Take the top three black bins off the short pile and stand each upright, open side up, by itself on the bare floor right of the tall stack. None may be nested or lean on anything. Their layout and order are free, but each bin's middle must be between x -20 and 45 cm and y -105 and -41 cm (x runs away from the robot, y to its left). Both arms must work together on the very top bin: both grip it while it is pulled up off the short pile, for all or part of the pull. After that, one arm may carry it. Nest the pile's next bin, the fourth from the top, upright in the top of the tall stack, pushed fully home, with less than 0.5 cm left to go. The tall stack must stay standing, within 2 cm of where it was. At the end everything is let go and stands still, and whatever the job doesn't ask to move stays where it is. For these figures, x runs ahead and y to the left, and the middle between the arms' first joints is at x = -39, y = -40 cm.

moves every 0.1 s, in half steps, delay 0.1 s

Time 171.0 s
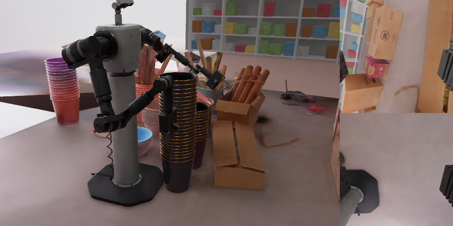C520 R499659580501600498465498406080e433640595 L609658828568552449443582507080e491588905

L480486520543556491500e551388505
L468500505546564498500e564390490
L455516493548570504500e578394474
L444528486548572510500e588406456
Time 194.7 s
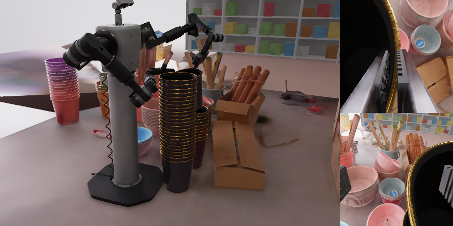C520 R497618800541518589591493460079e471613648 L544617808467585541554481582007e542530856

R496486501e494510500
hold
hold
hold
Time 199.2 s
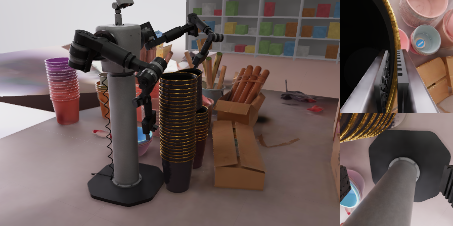C520 R469700687502596528469527409079e484572605 L544617808467585541554481582007e542530856

R573500438483508493500e508450512
R613492406474510488500e511426517
R640476386471514483500e510410522
R655454376470518481500e505400526
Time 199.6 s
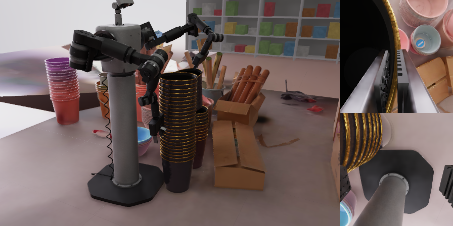C520 R490699668511599510463513408079e485559608 L544617808467585541554481582007e542530856

R667432368469520479500e500392530
R669412372470522477500e495392534
R656396385475522477500e489398536
R636390400480520480500e484408533
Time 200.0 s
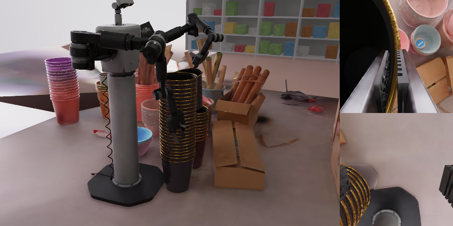C520 R523683641524596486449500414079e485539613 L544617808467585541554481582007e542530856

R617394418484518480500e483420529
R587414441489514483500e485442522
R551446469494508489500e490466514
R519478489e496486506
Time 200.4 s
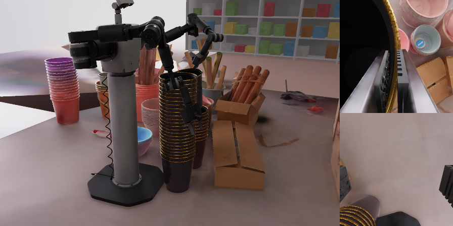C520 R540667628532591476440500420079e483526618 L544617808467585541554481582007e542530856

R506494498
hold
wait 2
L504500499501500502494e502498493
L514498497500502506494e505488483
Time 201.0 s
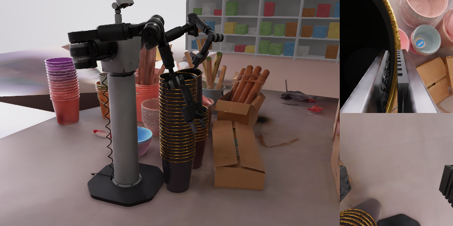C520 R541665627533591475440500420079e482525618 L544617808467585541554482582007e542529854

L529496498499502509494e505478473
L546490498498502511494e505468462
L559486500496504512494e504460452
L573482503494502508494e502454446
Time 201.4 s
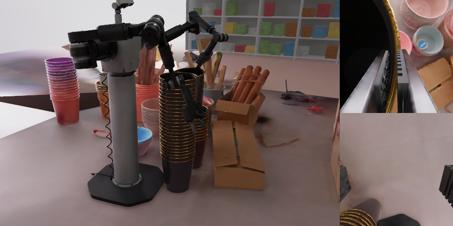C520 R541665627533591475440500420079e482525618 L551616807461583540558488581007e543525849

L583474506493502505494e499450443
L591466512494504500494e496450442
L593458516494504494494e493452445
L587454518493504492494e491456452
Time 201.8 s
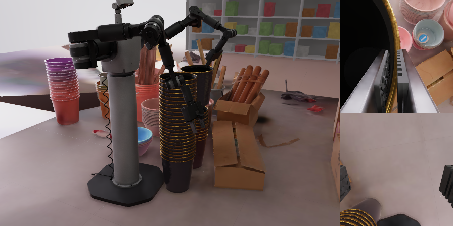C520 R541665627533591475440500420079e482525618 L569610809459584536561496579007e543516838

L576454517495504491494e491464458
L560462514497504491494e492474467
L537476508498502494494e495484480
L514488503e499494490
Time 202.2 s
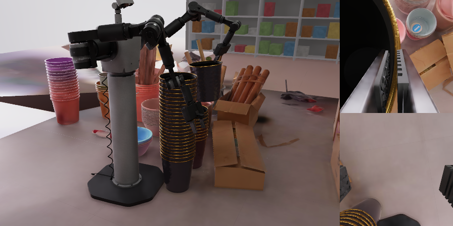C520 R541665627533591475440500420079e482525618 L584602812465588533563496577007e541509830

hold
hold
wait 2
L502504493e502502493
L505518473501492497494e507510478
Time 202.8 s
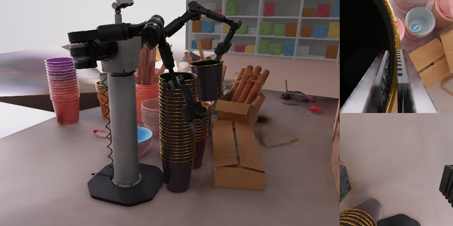C520 R541665627533591475440500420079e482525618 L584601812465588533563496578007e541509829

L509536443500484494494e516520460
L512554415500476494494e521532441
L510570392502470493494e525546423
L507590370501466491494e525558408
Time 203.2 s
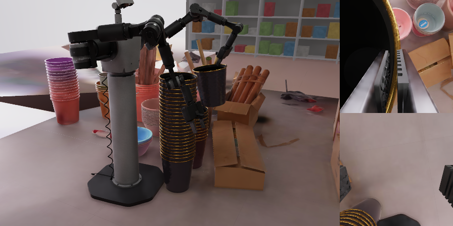C520 R541665627533591475440500420079e482525618 L587611794464590526547493588007e545516817

L500604347499462492494e523572398
L489616328498460494494e518586390
L473624317497458497494e509596388
L454632302494456500494e499604386
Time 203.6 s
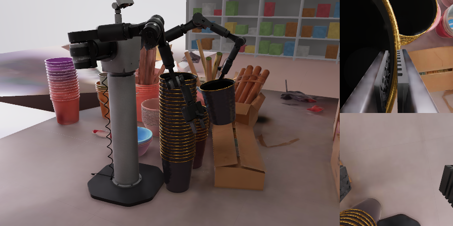C520 R541665627533591475440500420079e482525618 L586634758463592511515494599007e548532796

L436630298492456503494e487610388
L418622302494458506494e477612395
L403614307494460513494e467612401
L393600315493460515494e459606409
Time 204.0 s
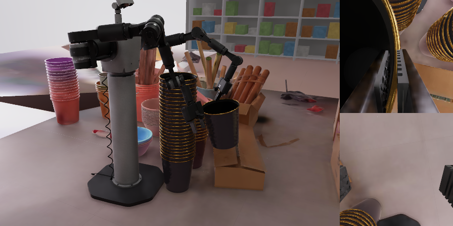C520 R541665627533591475440500420079e482525618 L574656720459591494483499599006e545550777

L389584334493464515494e456592424
L392564360493472517494e456578437
L407546389495476517494e459564451
L427534416496482512494e468548465
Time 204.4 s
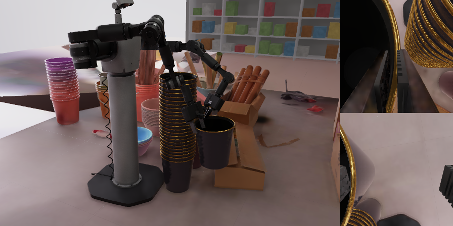C520 R541665627533591475440500420079e482525618 L550672684452584476456501590006e537569762

L455518452496490508494e480528480
L481508483e490512491
L497502497
hold
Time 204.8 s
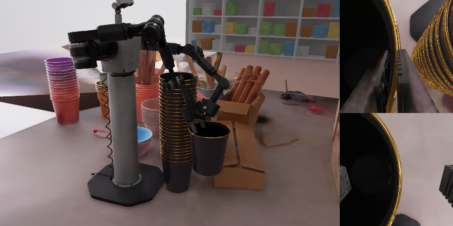C520 R541665627533591475440500420079e482526618 L545674678450582473452500588006e533574758

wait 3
R499522498e505518502
R496562495e516550503
R492574494e516560503
R490544497e510534503
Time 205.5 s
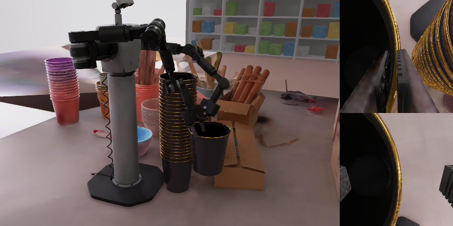C520 R542672626534591475440500420079e483529619 L545674678450582473452500588006e533574758

R496512499
hold
hold
hold
R500500500500500500460
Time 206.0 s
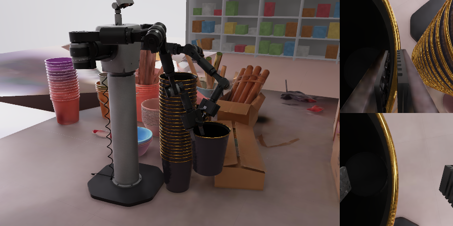C520 R541676626533591475440500420079e485533619 L545674678450582473452500588006e533574758

R500500500500500500460
R500500500500500500460
R500500500500500500460
R500500500500500500468
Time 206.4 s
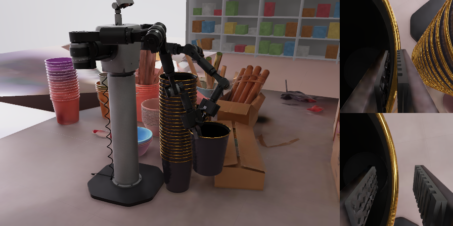C520 R541676626533591475440500420022e485533619 L545674678450582473452500588007e533574758

R500500500500500500488
R500500500500502500492
R500500500500502500492
R500500500500500500492
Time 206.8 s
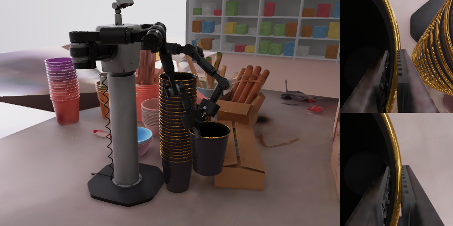C520 R541676627533591475441500419009e485533619 L545674678450582473452500588007e533574758

hold
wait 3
L500500500500500500540
L500500500500500500540
R500500500500500500493 L500500500500500500528
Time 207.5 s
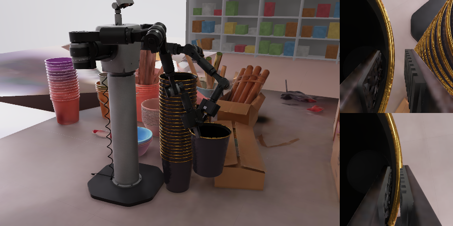C520 R541676627533591475440500420007e485533619 L545674678451583472452501588040e533574758

R500500500500498500494 L500500500500500500507
R500500500500500500494
hold
hold
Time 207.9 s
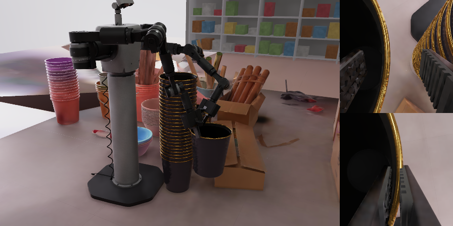C520 R541676627533591475440500420007e485533619 L545674678451583472452501588047e534573758

L500488500
L500476500
L500470500
L502470499
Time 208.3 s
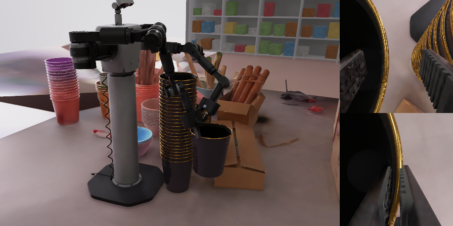C520 R541676627533591475440500420007e485533619 L545670678450582473452500588047e534569759

L502470499
L502470499
L502470499
L502482499
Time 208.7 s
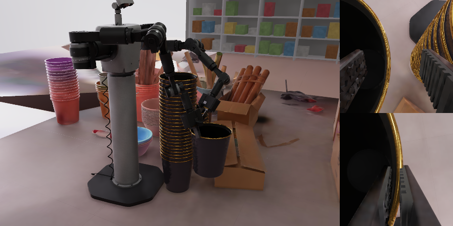C520 R541676627533591475440500420007e485533619 L545665678450582473452500588047e535564759

L502494499e502504506
Le501508504
hold
hold
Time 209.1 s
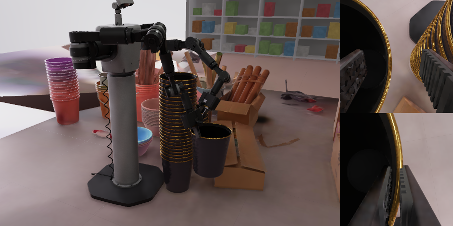C520 R541676627533591475440500420007e485533619 L545663678450582473453501588047e536563760

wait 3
R492500490500508500494e499498496
R467500461503532501494e496492484
R434498428504562501494e492486473
R400494404505584502494e488480462
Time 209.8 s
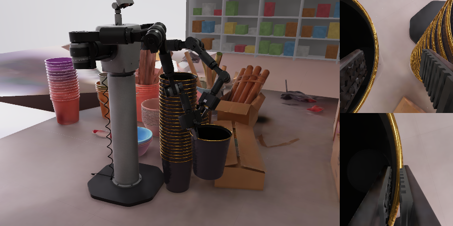C520 R535676621528591471426501433007e484533617 L545663678450582473452501588047e536563760

R375488400501594504494e486476454
R358484406497602503494e485476452
R352480424495598504494e483476453
R361476444491584505494e483478459
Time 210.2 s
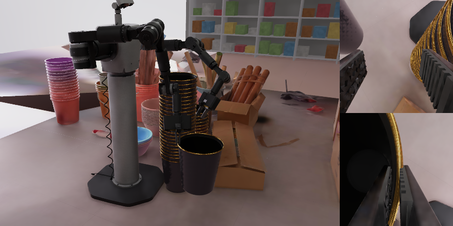C520 R507674600499592460400499500007e481528609 L545663678450582473452501588047e536563760

R389478463491566505494e486484467
R432484482495540504494e490490478
R477494495498514501494e497496492
hold
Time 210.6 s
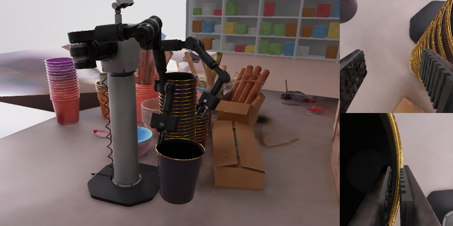C520 R487670594479589460409498541007e479525603 L545663678450582473452501588047e536563760

hold
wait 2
R494518500502506499494e503514497
R475564501504522501494e514552491
R446620502507542502494e522600484
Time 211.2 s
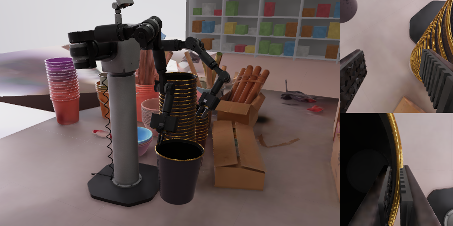C520 R485675594477590463412498548007e480532602 L545663678450582473452501588047e536563760

R420666503507558502494e522642479
R400692504504566501494e512670481
R380702503501568502494e499684485
R370692500497566503494e484682491
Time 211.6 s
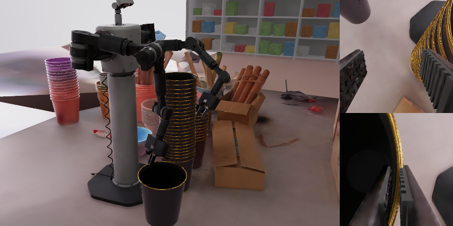C520 R470707595466592479440496580007e483556599 L545663678450582473452501588047e536563760

R377666500494556502494e473662497
R396628499494542500494e470626500
R431576497496524501494e477576502
R468530499499508503494e489532500
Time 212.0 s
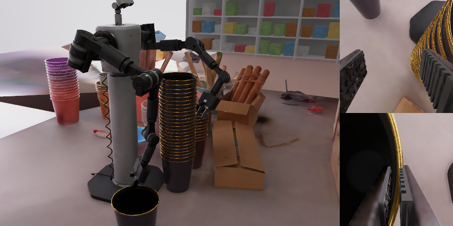C520 R447739596460591490475499597007e479585598 L545663678450582473452501588047e536563760

R492506501
hold
hold
hold
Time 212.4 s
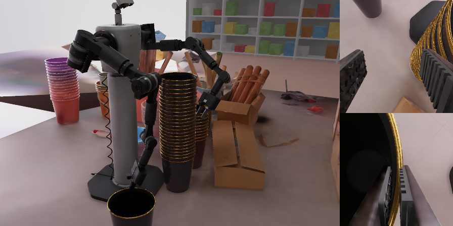C520 R446740596460591490475499597007e477589598 L545663678450582473452501588047e536563760

R499512498
R500524500
R500530500
R498530501
R496528501
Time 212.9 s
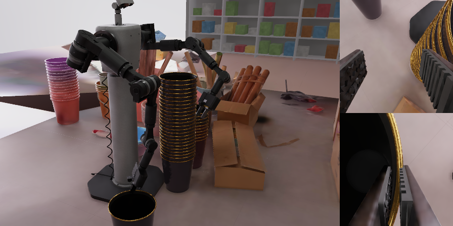C520 R447744595460591490475500597007e476592598 L545663678450582473452501588047e536563760

R496522501
R498512501500500500540
R498504501500500500540
R498500501500500500528
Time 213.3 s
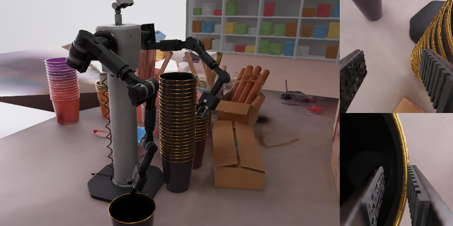C520 R447748595460591490476500597040e474596598 L545663678450582473452501588047e536563760

R500500500500500500508
hold
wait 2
R500488500
R500476500
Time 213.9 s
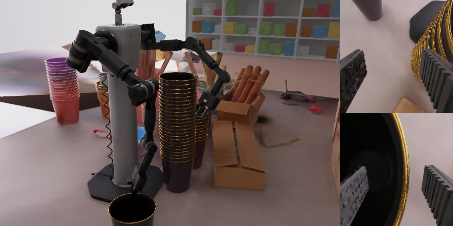C520 R446748596460591490476500597048e475595598 L545663678450582473452501588047e536563760

R500470500
R504470499
R504472499
R502472499
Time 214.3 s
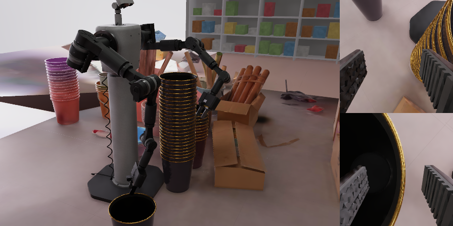C520 R446742595460591490476500597048e477590598 L545663678450582473452501588047e536563760

R502470499
R502470499
R504482499
R504496499
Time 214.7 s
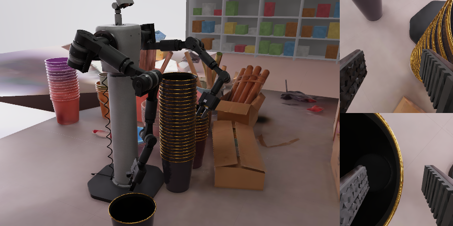C520 R446736595460591490476500597048e479585598 L545663678450582473452501588047e536563760

hold
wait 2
R507496502502496499500e503494503
R527488505506486498500e506484506
R556478508509470495500e511470507
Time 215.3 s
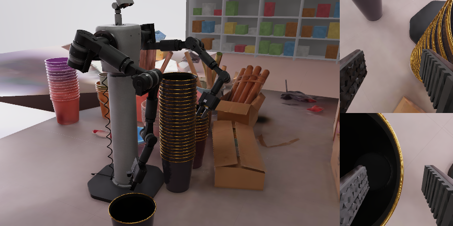C520 R447736596460591490473499596048e479583598 L545663678450582473452501588047e536563760

R583466513512456492500e515456512
R603452520514444491500e518442515
R623440524515434488500e519432519
R636428530515424488500e519422523
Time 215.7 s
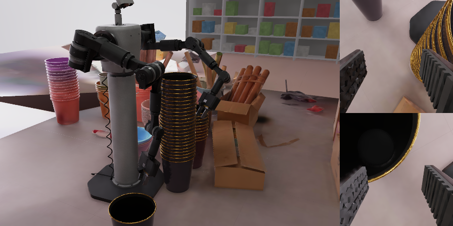C520 R465728598470594486439493579048e482574601 L545663678450582473452501588047e536563760

R646414535510416488500e516414526
R650406540507414485500e513410529
R649398542503412486500e509408531
R646388545498408488500e503408533
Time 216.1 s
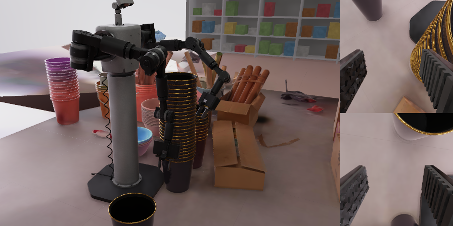C520 R499708606492597479401496517048e485554607 L545663678450582473452501588047e536563760

R640382554495408487500e499408534
R626384555491416486500e495414534
R613388553487422488500e492420532
R599392552485428488500e489428529
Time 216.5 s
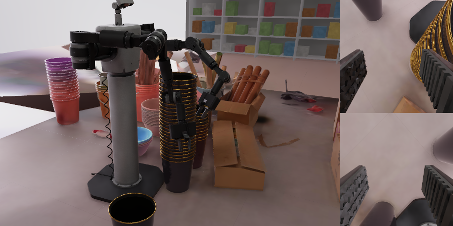C520 R526684617516596475412502452048e484537614 L545663678450582473452501588047e536563760

R581404548485440488500e488438526
R564422541486450490500e489450523
R545440531489464493500e492464518
R524464519494482496500e495478510
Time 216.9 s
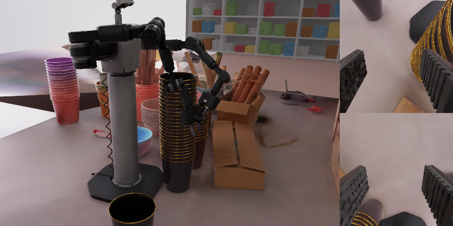C520 R539669625531592475435501424048e483527618 L545663678450582473452501588047e536563760

R509484507497492499500e498492505
hold
hold
hold
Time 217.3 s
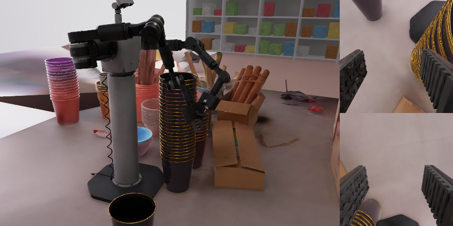C520 R541665627533591475440500420048e482525619 L545663678450582473452501588047e536563760

hold
L506504511502502499500e501502502
L524516542504508494500e510498516
L547530585507514489500e524490536
L565538628508518487500e535482557
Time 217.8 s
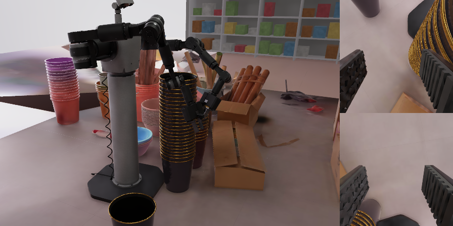C520 R541665627533591475440500420048e482525619 L548666684452584476456500590047e538562763

L576542664509524484500e544476576
L578542695510530486500e547474589
L570540719510534488500e545474603
L558534734512540492500e542472612
